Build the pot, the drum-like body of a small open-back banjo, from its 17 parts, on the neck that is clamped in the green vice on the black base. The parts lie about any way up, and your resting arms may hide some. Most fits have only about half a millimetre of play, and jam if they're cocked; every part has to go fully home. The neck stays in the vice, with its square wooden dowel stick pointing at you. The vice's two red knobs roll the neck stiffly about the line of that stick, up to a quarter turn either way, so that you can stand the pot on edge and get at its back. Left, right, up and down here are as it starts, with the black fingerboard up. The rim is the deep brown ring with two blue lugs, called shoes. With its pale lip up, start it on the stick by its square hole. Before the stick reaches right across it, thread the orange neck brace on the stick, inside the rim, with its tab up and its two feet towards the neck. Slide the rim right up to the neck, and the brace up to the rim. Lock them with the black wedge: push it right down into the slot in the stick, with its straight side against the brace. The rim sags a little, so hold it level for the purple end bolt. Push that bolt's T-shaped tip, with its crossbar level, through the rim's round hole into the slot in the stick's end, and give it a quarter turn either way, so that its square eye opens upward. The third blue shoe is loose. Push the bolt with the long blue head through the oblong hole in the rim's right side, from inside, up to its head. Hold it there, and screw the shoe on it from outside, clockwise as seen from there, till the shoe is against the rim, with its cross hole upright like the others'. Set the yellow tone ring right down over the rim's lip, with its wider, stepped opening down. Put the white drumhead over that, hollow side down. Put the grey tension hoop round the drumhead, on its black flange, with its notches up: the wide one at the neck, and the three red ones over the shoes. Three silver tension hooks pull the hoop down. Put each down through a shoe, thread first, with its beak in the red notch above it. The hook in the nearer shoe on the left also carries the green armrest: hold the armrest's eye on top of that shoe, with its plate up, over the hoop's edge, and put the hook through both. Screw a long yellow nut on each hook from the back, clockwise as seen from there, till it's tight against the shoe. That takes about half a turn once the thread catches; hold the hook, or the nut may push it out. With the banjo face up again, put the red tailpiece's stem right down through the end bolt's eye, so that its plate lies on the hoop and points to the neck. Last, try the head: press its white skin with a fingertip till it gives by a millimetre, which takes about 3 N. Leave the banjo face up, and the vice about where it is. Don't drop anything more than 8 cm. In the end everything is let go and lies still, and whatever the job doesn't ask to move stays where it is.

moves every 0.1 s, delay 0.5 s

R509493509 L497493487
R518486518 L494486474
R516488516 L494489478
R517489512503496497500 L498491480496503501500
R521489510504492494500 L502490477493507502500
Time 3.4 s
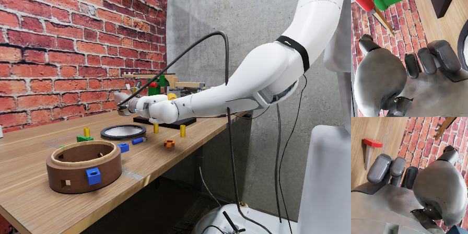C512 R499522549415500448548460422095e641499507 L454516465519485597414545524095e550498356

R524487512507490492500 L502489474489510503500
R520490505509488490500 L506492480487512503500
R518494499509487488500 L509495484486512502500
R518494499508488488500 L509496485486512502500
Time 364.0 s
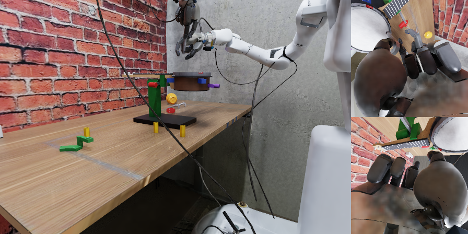C512 R507478497464588469593535492029e640479529 L511461479464592513523495597011e507434366

R491496500485501488500
R492496500485501488500
R492495500485501488500
R492496500485501488500
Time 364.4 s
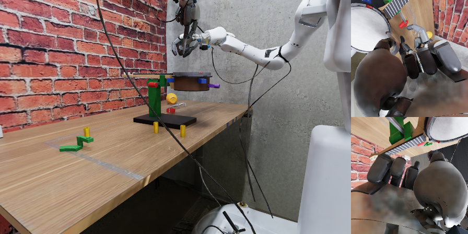C512 R504477497478584450597517484029e633479528 L511461479464592513523495597011e507434366

R492496500486500488500
R492496500486500488500
R492495500485500488500
R493496500485500487500
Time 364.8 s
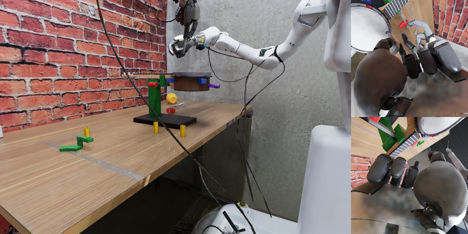C512 R502476497489575435598498481029e627478528 L511461479464592513523495597011e507434366

R493496500485500487500
R493495499485500487500
R494495499486500487500
R494495499486500487500
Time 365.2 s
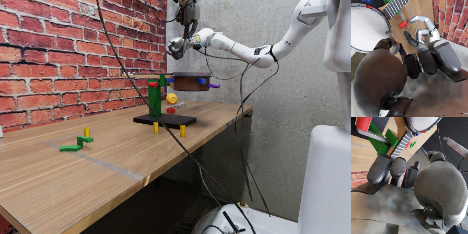C512 R499474496502559419596475484029e619477527 L511461479464592513523495597011e507434366

R493495499486500487500e487486503
R493496499485500487500e488485504
R494497501487501487500
R494497502487501487500
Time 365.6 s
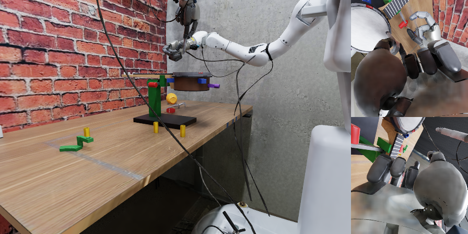C512 R497473496510542410590458490029e613474526 L511461479464592513523495597011e507434366

R496497499492500492500
R498499500497500497500
hold
hold
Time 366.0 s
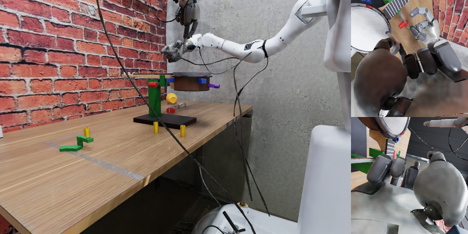C512 R495471495516520403581441501029e607470526 L511461479464592513523495597011e507434366

hold
hold
hold
L488508495499493498492
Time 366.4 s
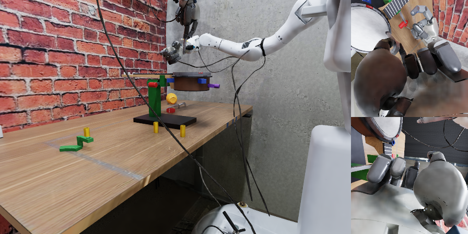C512 R493471495516509402575434506029e604468526 L511461479464592513523495597011e507434365

L476515490498487496492
L478515490497489497492
L480516490497489497492
L476518489497487495492
L481516490497490496492
L485517492498492496492
L486518493499492496492
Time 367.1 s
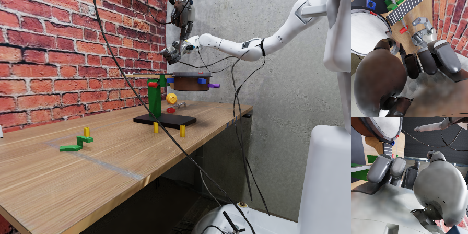C512 R493471495517509402575434507029e604468526 L504464476465594507511496599011e508435362

L486521491498491497492
L489517493498493497492
L495511496499497498492
L497511498
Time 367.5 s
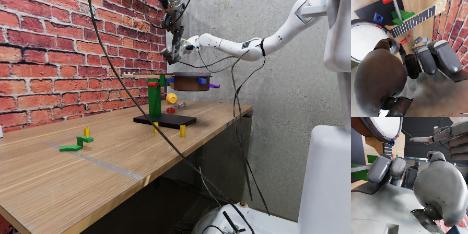C512 R493471495517509402575434507029e604468526 L498469474469595501499499600011e509437359

L499511498
L499512498
L500511498
L500511499
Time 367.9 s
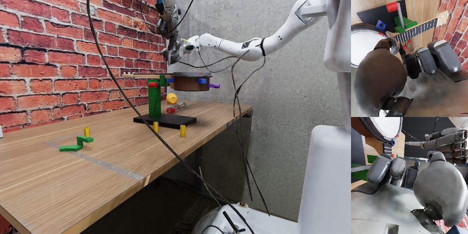C512 R493471495517509402575434507029e604468526 L493474471473596497489500599011e509439357

L500511499
L500510499
L500507498
L500504498
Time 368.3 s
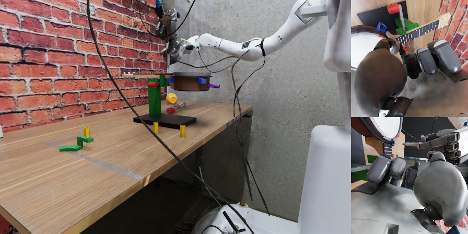C512 R493471495517509402575434507029e604468526 L493477471473596497489500599011e510440356

L500502499
L500502499
L500502499
L500502499
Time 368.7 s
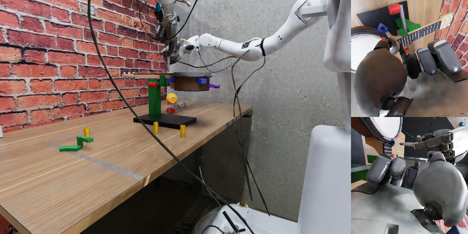C512 R493471495517509402575434507029e604468526 L493480471473596497489500599011e510441356

L500502499
L500502499
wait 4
L502501499503501500492
L503502498505503499492
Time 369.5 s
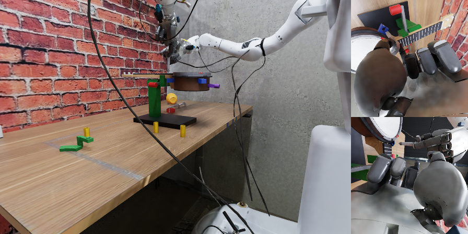C512 R493471495517509402575434507029e604468526 L493481471473596496489501599011e510442355

L502502497503502499492
hold
hold
L499498501
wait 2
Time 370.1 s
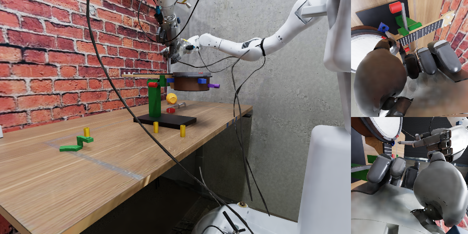C512 R493471495517509402575434507029e604468526 L494482470474597501491497600011e511442353

L500501501
L499504501501501501492
L500507501
L500508500
L500504500
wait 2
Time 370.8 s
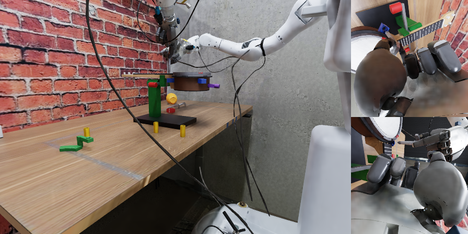C512 R493471495517509402575434507029e604468526 L493482471474596502491496600011e511443353

hold
L501502499
L501503498
L501502498
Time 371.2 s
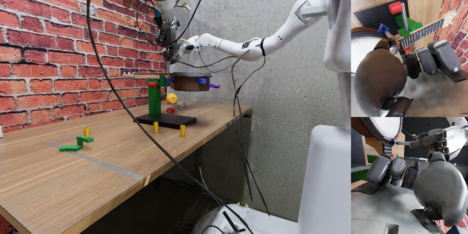C512 R493471495517509402575434507029e604468526 L493484471473596502492496600011e512443353

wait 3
L500503500
L500506500
L500506500
L500506500500500499492
L500507500
L500507500
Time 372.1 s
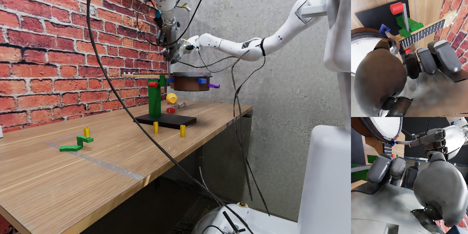C512 R493471495517509402575434507030e604468526 L493485470473596502492496600011e512444352

L501508500
L500508500
L501507500
L501507500
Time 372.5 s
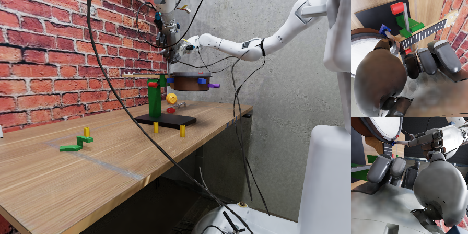C512 R493471495517509402575434507030e604468526 L493487470474596502492495600011e512444352

L500507500
L500506500
L500507500
L500508500
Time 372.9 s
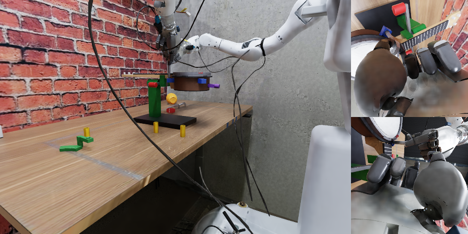C512 R493471495517509402575434507030e604468526 L493489470474597502492495600011e512445352

L500507500
L500507500
L500507500
L500507500
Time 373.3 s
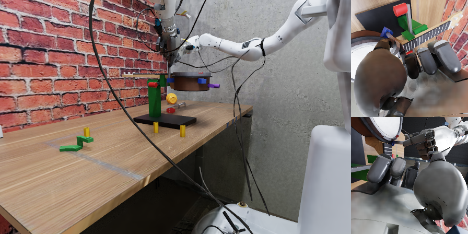C512 R493471495517509402575434507030e604468526 L493491470474597502492495600011e512446352

L500507500
L500508500
L500507500
L501507500
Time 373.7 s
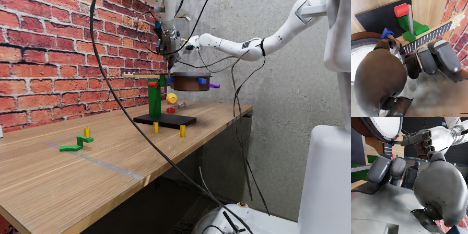C512 R493471495517509402575434507030e604468526 L493494470474597502492495600011e513447352

L500507500
L500507500
L500507500
L500508500
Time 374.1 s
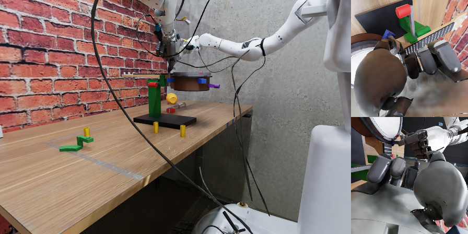C512 R493471495517509402575434507030e604468526 L493496470474597502492495600011e513448352

L501507500
L501504500
L501502500
hold
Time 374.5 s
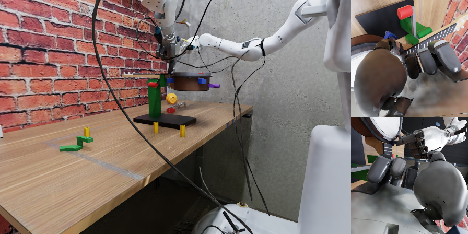C512 R493471495517509402575434507030e604468526 L493498470474597502492495600011e513449351

hold
hold
hold
L500501500499500499514
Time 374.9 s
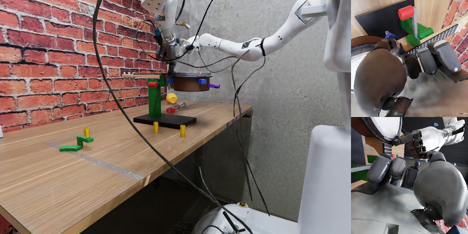C512 R493471495517509402575434507030e604468526 L493500470474597502491495600011e513449351

L500501500499500499509
L500501500499500500505
hold
L499498501
L500498501
L500497501501500500506
L500497501501500500506
L500496501
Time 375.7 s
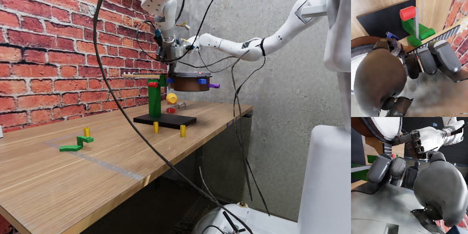C512 R493471495517509402575434507030e604468526 L493501470475597501491497600016e513450352

L500494500
L500489500
L500485500
L501478501
L500475501
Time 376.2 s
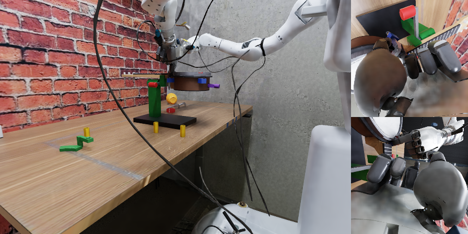C512 R493471495517509402575434507030e604468526 L494501470475597501491496600020e513449352

L499481501
L498490501
L498496500
L498496500
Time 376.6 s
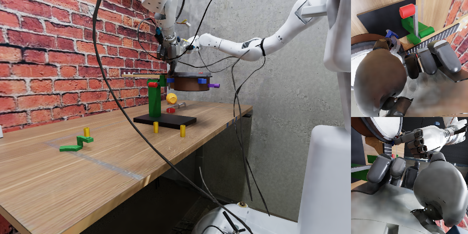C512 R493471495517509402575434507030e604468526 L495498470476597501491497600020e513449352

L498496500
L498497501
L498497501
L498497500
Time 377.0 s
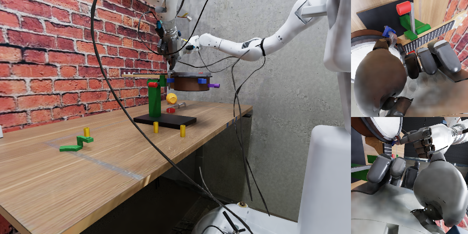C512 R493471495517509402575434507030e605468526 L495493470475597501492496600020e513447352

R503506513502503499500 L499487501501498499500
R506513526505506499500 L500477502503496497500
R507518535507509498500 L499470502504495497500
R505512522504506499500 L498480501503497498500
R505512521504505499500 L498484502504496497500
R506515527506507498500e517496510 L498484502505494494500
R508518535507509498500e521495512 L498483502506493493500
R506512522505505498500 L499489501504495495500
R506513520505505498500 L499491501503495495510
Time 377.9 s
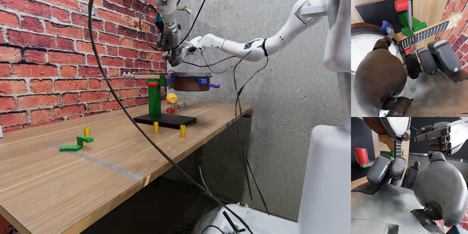C512 R495475504509515402574433497030e609468528 L495486471479598503487494599020e513445350

R507516526507507498500 L499489502505494493510
R509518535508509498500 L498486502506493492506
R506512522505505499500 L498491500503496495500
R506511521505505499500 L498492500503496495500
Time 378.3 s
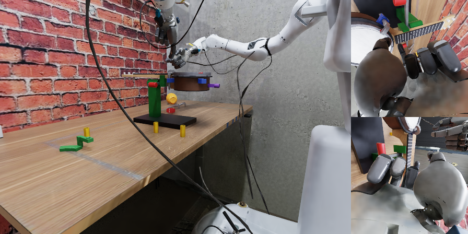C512 R497480514501521402572432486030e615467532 L495481471486599508479489597020e514444348

R507514527507507498500 L498490501505495493500
R509518534508509497500 L497488501506493492500
R506511521505505498500 L499492501504496495500
R506511521506505499500 L499493501503496495500
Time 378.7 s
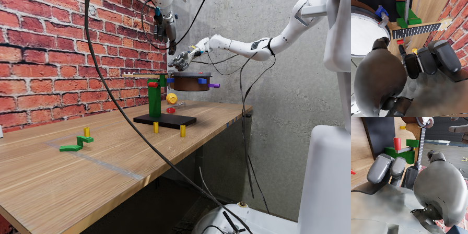C512 R500485524493530405568432474030e620467533 L495477472495599513470486594029e515444345

R507514528508507499500 L499490501505495493500
R510517534509509498500 L497488501506494492500
R507511520505505498500 L498493500503496495500
R507511520506505498500 L499494500503496494500e504507497
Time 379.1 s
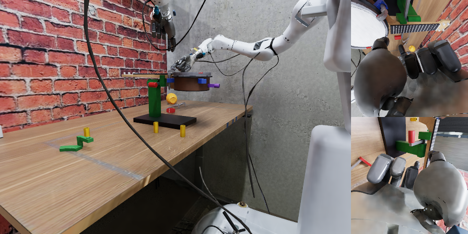C512 R502491534486538409564433462030e624467535 L494473473502598519462483591029e516444343

R508514527508507498500 L499491501505495492500e505508495
R510517533510508498500 L498489501506494491500
R511517533510508498500 L499489500507494491500
R511517532510508498500 L498489500506494491500
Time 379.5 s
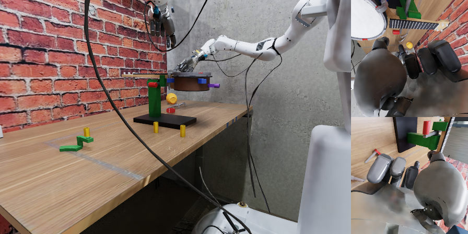C512 R504496544479547414558436450030e628467535 L494470473510596525455482587029e518444340

R510516531510507498500 L498491500506495491500
R511516531510507498500 L498489500506495491500
R511516531511508498500 L498490499506494491500
R511516529510507498500 L498491500506495491500e506509495
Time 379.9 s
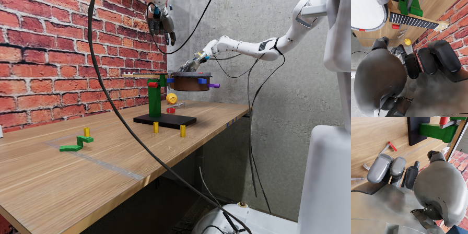C512 R507501555472557422552441438030e632467536 L494467474519593533447481583029e519446339

R511516528510507498500 L499491500506495491500e506511496
R511517531511507499500e507509495 L498490500507495490500
R510516527511506499500e506509495 L498490499506495491500
R510516526510506499500 L498491498506495491500
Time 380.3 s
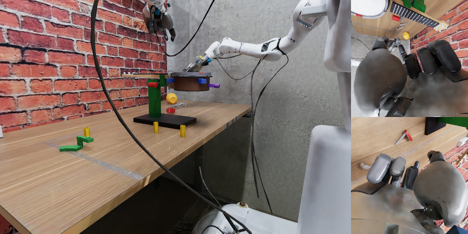C512 R511507568466568435543449425030e636467536 L493463474528586543438482577029e522446336

R511517528511507499500 L499490498507495490500
R510515525510506499500 L498492499506496491500e506511496
R511518525511506498500 L498492499506496491500e507514497
R511519528512507499500 L499489499508495489500
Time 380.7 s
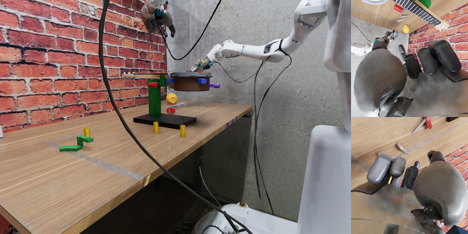C512 R515513580462577450534461414030e639469535 L493459474536578552431484571029e524449334

R510519522510506499500 L498491498507495491500
R508522520509505499500 L499492498506496492500
R506522520510505499500 L498492498506496492500e507513497
R506522518509505499500 L499492498505497492500e507517499
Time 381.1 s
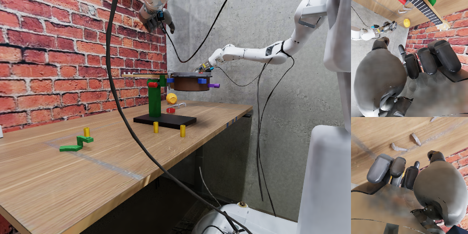C512 R518519591459584466525474407030e641472533 L493455474542568561425488565029e526450331

R504517511506503499500 L500494498504498494500
R500515506503501500500 L499494498504498496500
R498514503502501500500 L499494499504497496500
R497514502 L500495499503498495500e505514501
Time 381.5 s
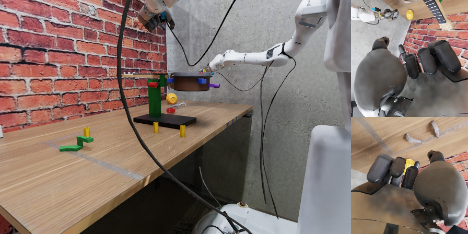C512 R521525601457589483517489402030e641475532 L492452474546555570420492559029e528452330

R496510501 L500496499503499496500e505516502
R497507502502501500500 L499495499503499497500
R498506502 L498496499502498498500
R497507501 L499495499502498498500
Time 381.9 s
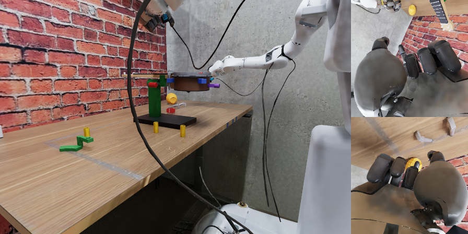C512 R522533606457590492513497401030e639478530 L492449473547546575417496555029e531457329

R498507502 L500496499502499497500e504510501
R498505502 L500497499502499498500e503511502
R499503502 L499498499
L499498500
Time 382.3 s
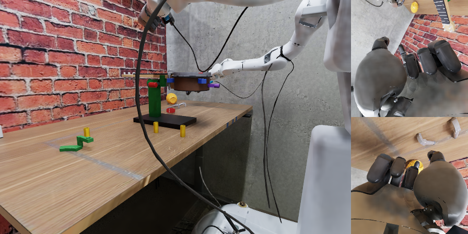C512 R521536606457590493512498401030e637479529 L492448473548542577416498554029e532461330

L499498500
L499498500
L499498500
L499498500
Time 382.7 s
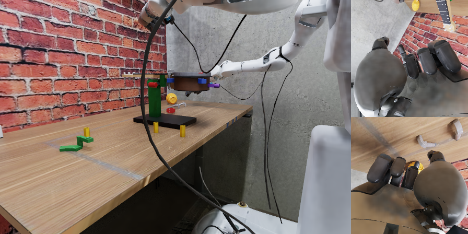C512 R520538607457590493512498401030e636480528 L492448473548539578415499553029e533463330

L499498500
L499498500
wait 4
R494511499
R489520498501500500500
R490520497
R492516498
R493513500
R493512499
R495510499
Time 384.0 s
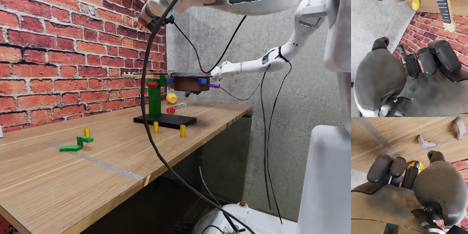C512 R519541607457590494512500401030e634480527 L492447473548539579415499552029e533463330

R496507500
R496507500
R496507500
R497507500
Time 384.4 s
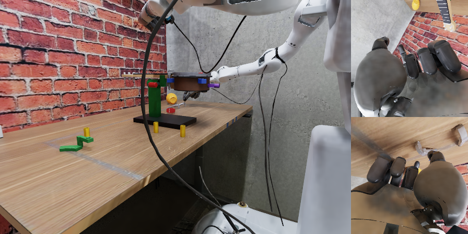C512 R516547606457590495512500401030e628482525 L492447473548539579415499552029e533463330

R497506500
R498503500
hold
hold
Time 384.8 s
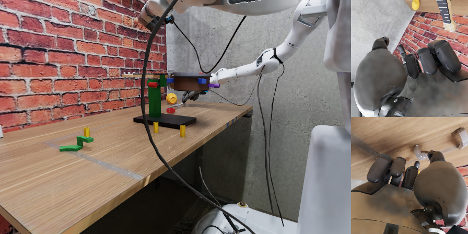C512 R514551606457590494512500401030e624482524 L492447473548539579415499552029e533463330

hold
hold
R501500500501499500468
R501500500501499500468
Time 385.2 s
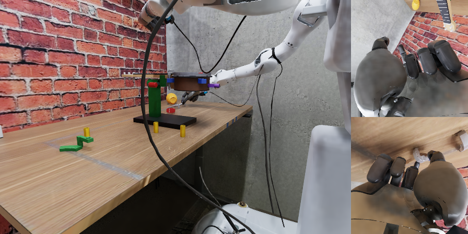C512 R513552606457590494512499401030e622482524 L492447473548539579415499552029e533463330

R501501501500500500493
R501501501500500500493
R501501500500500500493
hold
hold
